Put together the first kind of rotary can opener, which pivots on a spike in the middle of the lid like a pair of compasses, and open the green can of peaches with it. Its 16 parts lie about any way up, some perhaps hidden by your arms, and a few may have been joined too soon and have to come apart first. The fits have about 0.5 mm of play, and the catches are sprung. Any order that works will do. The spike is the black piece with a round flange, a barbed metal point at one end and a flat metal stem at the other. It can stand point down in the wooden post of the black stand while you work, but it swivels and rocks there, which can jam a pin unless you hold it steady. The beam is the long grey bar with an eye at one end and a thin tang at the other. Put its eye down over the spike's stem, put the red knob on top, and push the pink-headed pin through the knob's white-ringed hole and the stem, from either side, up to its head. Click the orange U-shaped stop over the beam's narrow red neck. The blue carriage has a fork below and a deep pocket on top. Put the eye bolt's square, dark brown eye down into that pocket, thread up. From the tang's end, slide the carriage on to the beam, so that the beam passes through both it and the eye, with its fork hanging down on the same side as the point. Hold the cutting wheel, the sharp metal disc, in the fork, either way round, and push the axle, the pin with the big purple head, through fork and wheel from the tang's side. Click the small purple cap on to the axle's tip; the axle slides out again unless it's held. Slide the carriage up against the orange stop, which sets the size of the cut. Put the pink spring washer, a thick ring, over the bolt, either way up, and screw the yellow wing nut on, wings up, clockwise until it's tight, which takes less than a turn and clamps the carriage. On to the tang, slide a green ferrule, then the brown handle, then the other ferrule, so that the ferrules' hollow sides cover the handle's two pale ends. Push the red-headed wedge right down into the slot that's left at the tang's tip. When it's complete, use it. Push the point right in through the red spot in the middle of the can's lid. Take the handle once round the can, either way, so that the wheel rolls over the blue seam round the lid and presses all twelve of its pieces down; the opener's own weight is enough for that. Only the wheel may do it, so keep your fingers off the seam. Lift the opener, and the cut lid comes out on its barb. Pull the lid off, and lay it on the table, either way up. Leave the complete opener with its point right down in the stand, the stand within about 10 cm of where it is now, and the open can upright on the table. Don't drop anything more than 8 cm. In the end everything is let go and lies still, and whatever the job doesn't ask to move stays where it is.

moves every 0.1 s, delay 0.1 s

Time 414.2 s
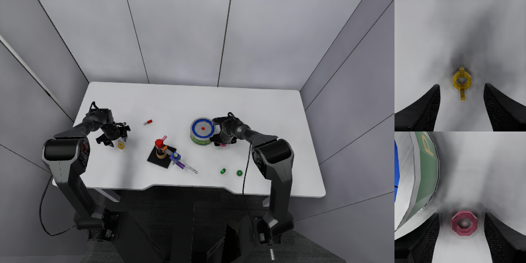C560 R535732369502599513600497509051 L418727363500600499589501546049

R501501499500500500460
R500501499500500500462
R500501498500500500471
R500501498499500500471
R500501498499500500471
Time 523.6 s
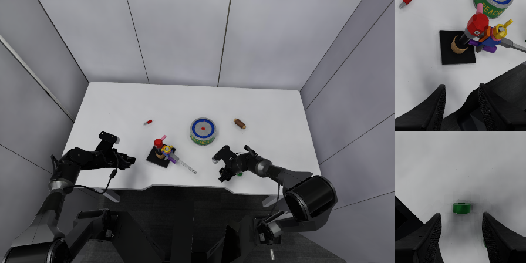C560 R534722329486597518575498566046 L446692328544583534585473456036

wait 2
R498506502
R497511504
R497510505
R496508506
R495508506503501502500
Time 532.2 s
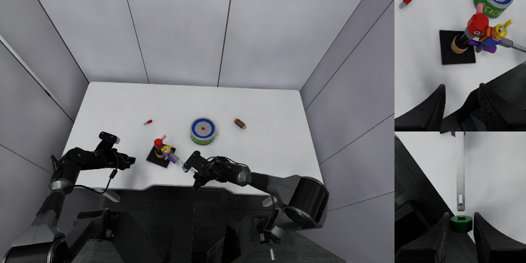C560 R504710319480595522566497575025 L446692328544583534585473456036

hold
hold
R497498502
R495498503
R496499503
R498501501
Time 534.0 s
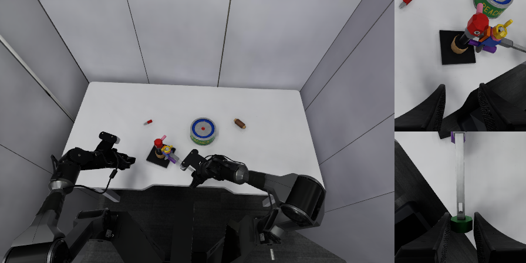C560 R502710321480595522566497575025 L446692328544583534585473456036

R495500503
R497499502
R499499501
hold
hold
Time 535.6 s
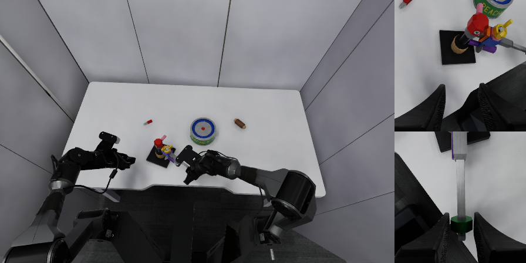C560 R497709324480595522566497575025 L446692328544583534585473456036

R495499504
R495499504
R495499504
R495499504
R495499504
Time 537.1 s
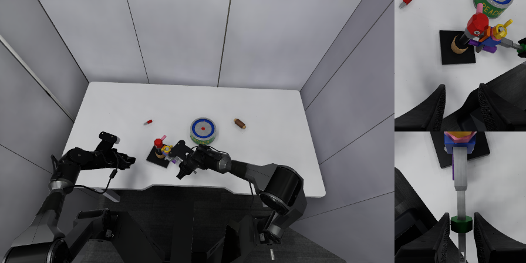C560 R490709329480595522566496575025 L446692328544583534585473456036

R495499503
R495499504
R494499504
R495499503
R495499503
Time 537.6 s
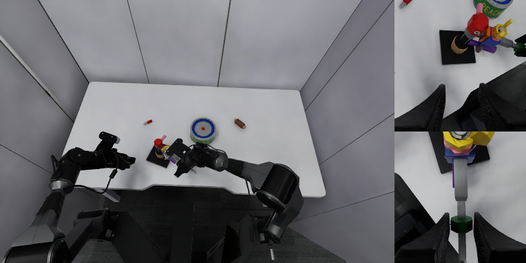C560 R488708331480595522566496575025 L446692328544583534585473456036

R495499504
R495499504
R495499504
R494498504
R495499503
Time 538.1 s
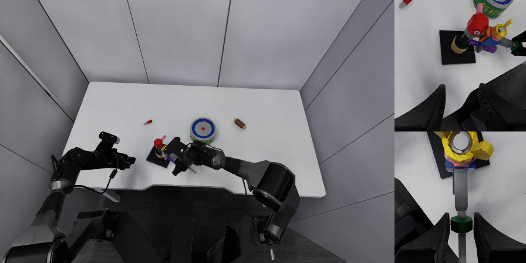C560 R486708332480595522566496575025 L446692328544583534585473456036

R495499503
R494499504
R495499503
R497499501
hold
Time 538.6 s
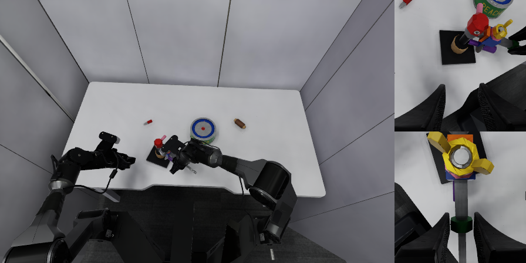C560 R484708334480596522566496575025 L446692328544583534585473456036

hold
hold
hold
hold
hold
hold
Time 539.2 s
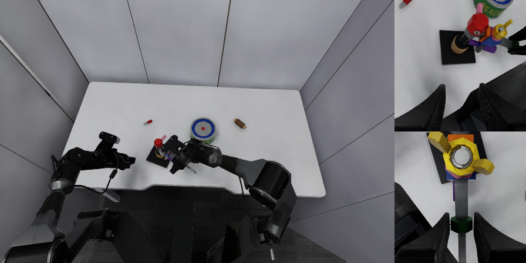C560 R484708334481596522566496575025 L446692328544583534585473456036

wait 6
R500499501
R500499501500500501523
R500499501500500501523
R500499501500500501519
hold
R501499502
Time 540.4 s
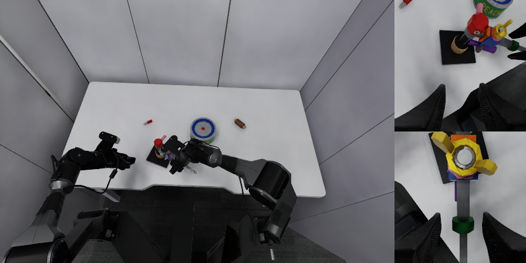C560 R483708333480596521565497576046 L446692328544583534585473456036

R501499502
R501499502
hold
hold
R503491498
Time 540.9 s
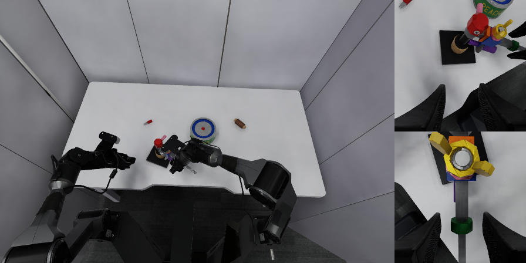C560 R483708334480595521565497576047 L446692328544583534585473456036

R506482496
R509475495
R511474496
R517478512499501498500
R523482526499502497500
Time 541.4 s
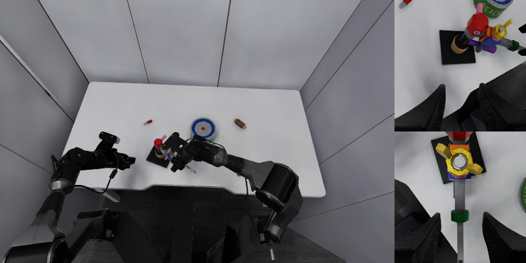C560 R485700334478595522566497575047 L446692328544583534585473456036

R535491543499503496500
R542497551498503495500
R549506554497503495500
R551512552496503495500
R554516548496502496500
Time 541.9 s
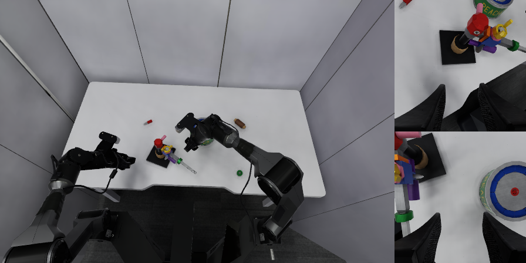C560 R500697354482596524570495572047 L446692328544583534585473456036

R555518545496502496500
R557520542496502497500
R558522539496502498500
R560524535496502498500
R561525533496502499500
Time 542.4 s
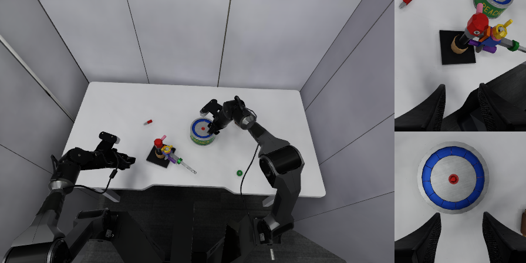C560 R522703372486597522573495568047 L446692328544583534585473456036

R561526530496502499500
R562528528496502500500
R559529523497501500500
R556531519497501500500
R543528514
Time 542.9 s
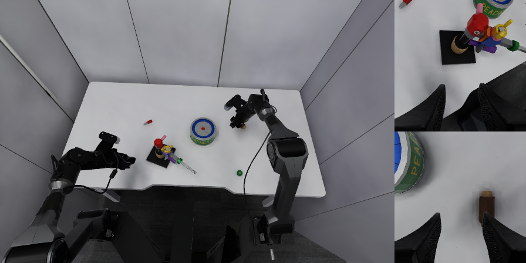C560 R551714387488597520576497565047 L446692328544583534585473456036

R532524512499500501500
R517514508
R506507504
R500502501
R498501500
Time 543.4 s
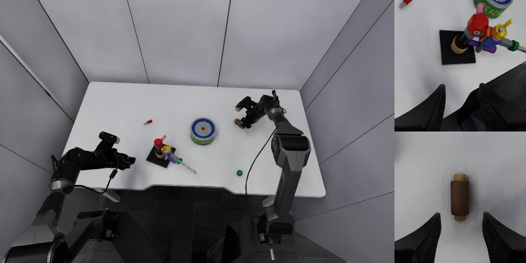C560 R562721390487597519576498564047 L446692328544583534585473456036

R498502500
R498502500
R498502500
R498502499
R498502499
R498501499
R499502499
R499502499
R499502499
R499502499
R499502499
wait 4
R498506500499501500500
R497511500
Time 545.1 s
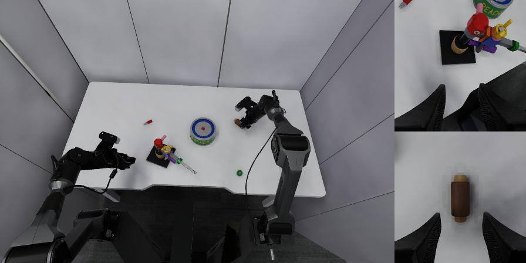C560 R562722390487597519576498565047 L446692328544583534585473456036

R498510500
R498510501
R497510501
R496511500
R497509499
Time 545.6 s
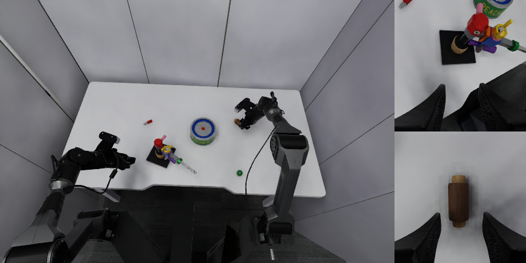C560 R562725391487597519577498564047 L446692328544583534585473456036

R497508499
R497509499
R497511499
R497510499
R497507498
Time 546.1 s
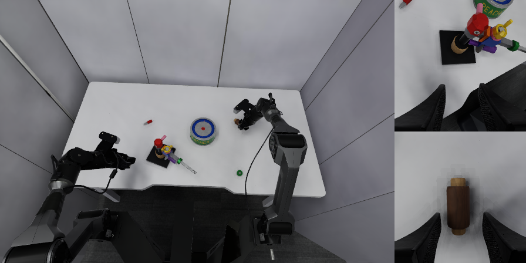C560 R561729392487597519577498564047 L446692328544583534585473456036

R498504498
R498502498
R498502498
R498502498
R498502498
R499501498
R499501498
R499501498
R499501498
R499501498
R499501498
R499501498
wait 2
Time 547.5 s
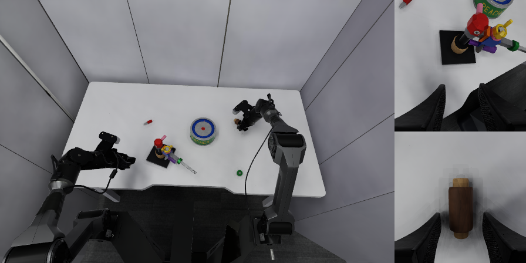C560 R560730392487597518577499564047 L446692328544583534585473456036

R500500500500500499460
R501499501500500499460
R501499500500500499467
R501499501500500499474
R501499501500500500474
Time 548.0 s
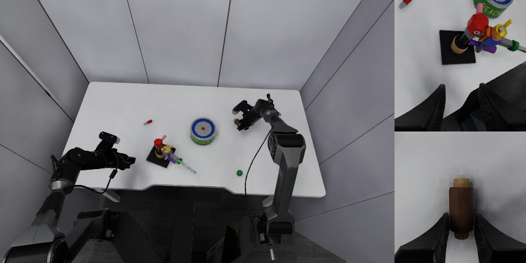C560 R560730391487597518577499564026 L446692328544583534585473456036

R501499501500500500474
hold
R502499501
R502499501
R502499501
hold
R501490500
R501480500
R490471494
R479465488501499499490
R463461476
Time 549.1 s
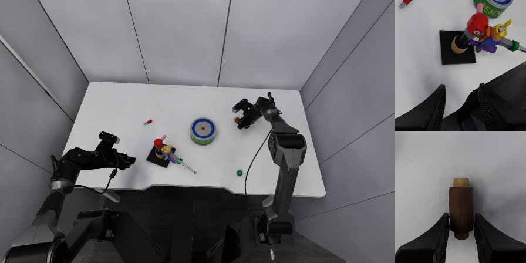C560 R559725391487597518577498563026 L446692328544583534585473456036

R452462463501498499490
R450466451
R452469446500498499490
R456473441500498500490
R460476439500498500490
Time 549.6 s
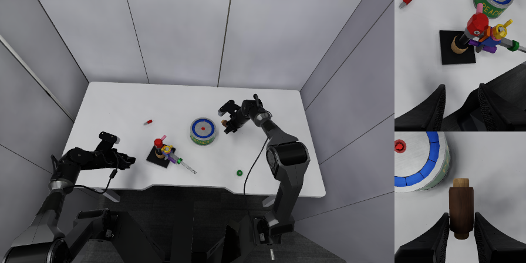C560 R539710375488597518575497566026 L446692328544583534585473456036

R465480436501498500490
R468483434502498500490
R474489432502498501490
R478493430502498502490
R484499428502497502490
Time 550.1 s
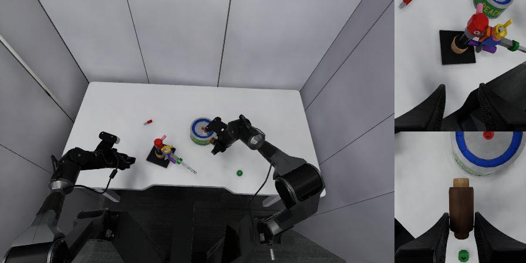C560 R524703347487598518572497570026 L446692328544583534585473456036

R488503428502497502490
R491511430503496503490
R492516433503496504490
R488520450503496505490
R484520466504497505490
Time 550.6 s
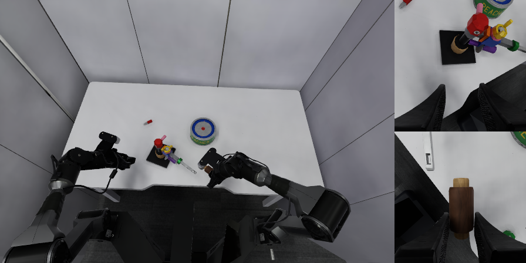C560 R519707316484597518567497574026 L446692328544583534585473456036

R482513487504498505490
R484506500503499504490
R490503504
R495502502
R496500502
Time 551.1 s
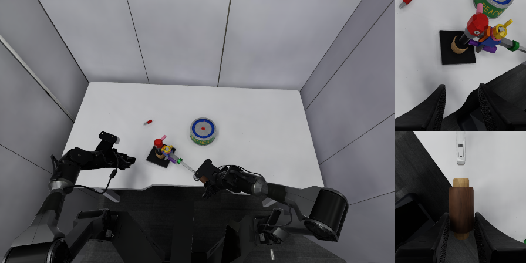C560 R514711311480596521566498575026 L446692328544583534585473456036

R496499502
R496499502
R497499502
R497499503
R497499503
R497499502
R496499502
R496499502
R497499503
R497499503
R497499503
R497499502
R497499502
R497499502
R498499502
R498499502
R498499501
R498499501
R498499502
R498499502
R498499502
R498499501
R498499501
R498499501
R498499502
R498499502
R498499502
R497499502
R496499503
R495499504
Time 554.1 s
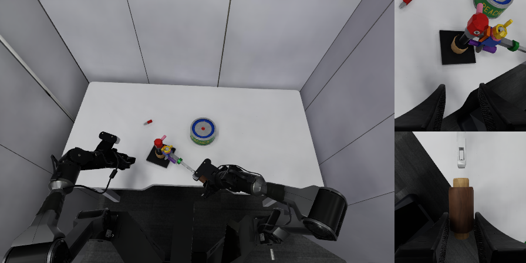C560 R513711312479596521566498575027 L446692328544583534585473456036

R495499505
R496499503
R497499502
hold
hold
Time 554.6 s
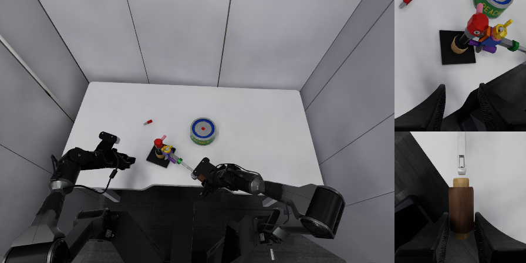C560 R512711313479595521566498575027 L446692328544583534585473456036

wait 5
R499500501
R498500502
R497500503
R496500503
R496500503
R496499503
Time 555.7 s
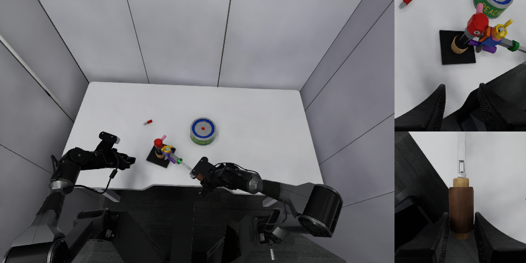C560 R511711313479595521565498576027 L446692328544583534585473456036

R496499503
R496499503
R498500502
hold
hold
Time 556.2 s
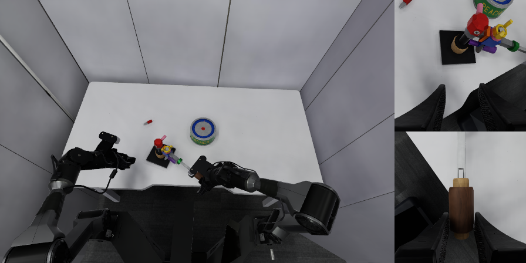C560 R509710314479595521565498576027 L446692328544583534585473456036

hold
R498500502
R495499504
R495499504
R495499504
R495500504
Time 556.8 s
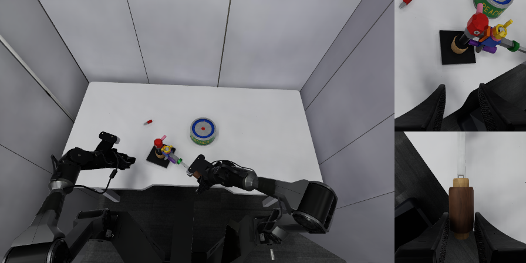C560 R508710316478595522565497576027 L446692328544583534585473456036

R497500503
R496500503
R496500503
R496500503
R496499503
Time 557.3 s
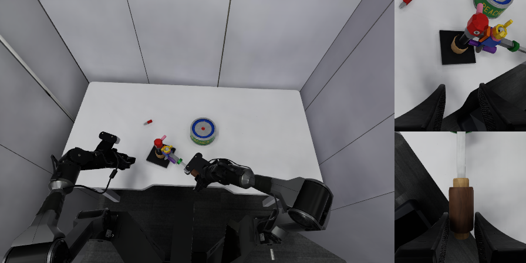C560 R505710317478595522565497576027 L446692328544583534585473456036

R495499504
R496499503
R496499503
R495499503
R495499503
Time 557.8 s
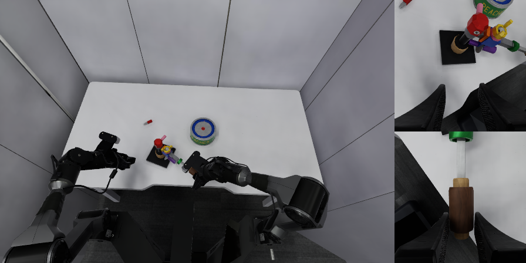C560 R503710319478595522565497576027 L446692328544583534585473456036

R495499503
R495499504
R495499503
R495499503
R495499503
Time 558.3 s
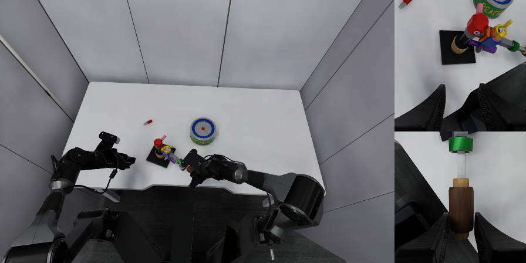C560 R501710321479595522565497576027 L446692328544583534585473456036

R496499503
R495499503
R495499503
R495499503
R495499503
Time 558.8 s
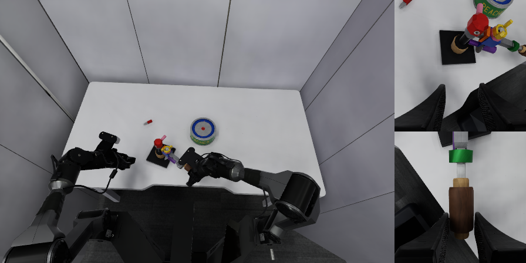C560 R499710323479595522565497576027 L446692328544583534585473456036

R495499503
R496499502
R495499502
R494499503
R495499503
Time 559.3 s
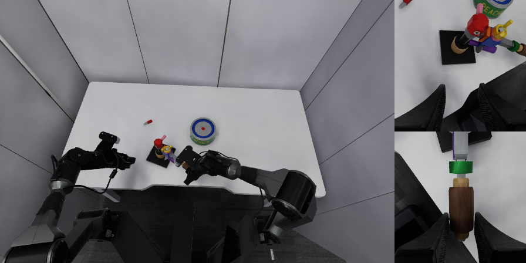C560 R497709324479595522565497576027 L446692328544583534585473456036

R495499502
R495499503
R496499502
R496499502
R495499503
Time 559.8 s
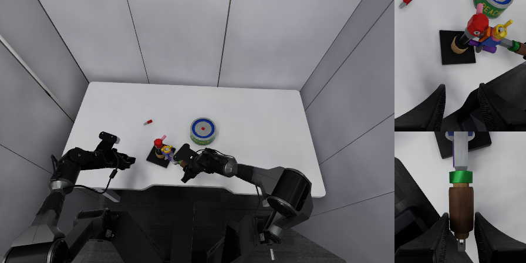C560 R494709326479595522565497576027 L446692328544583534585473456036

R496499502
R500500500500500500490
hold
hold
hold
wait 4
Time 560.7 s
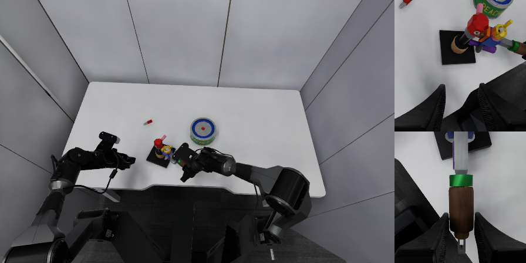C560 R494709326479595522565497576027 L446692328544583534585473456036

hold
hold
R501499500
R501498499
R501498499500500499523
R501498499499500499523
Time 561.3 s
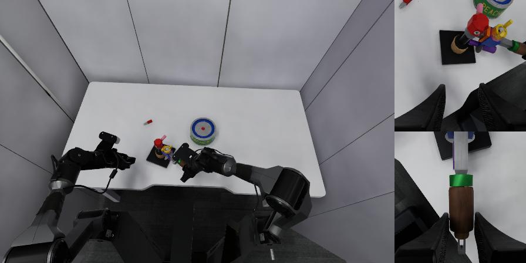C560 R494709326479595522565497576027 L446692328544583534585473456036

R501498499499500499519
R501498499
R501498499
R501498499
R501498499
R501498499
R502499499
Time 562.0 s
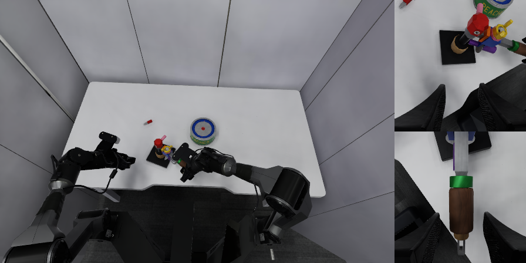C560 R493709327479595522565497576048 L446692328544583534585473456036

R506490496
R508480494
R514471491500500498500
R518466488500499497500
R535477489500494488500
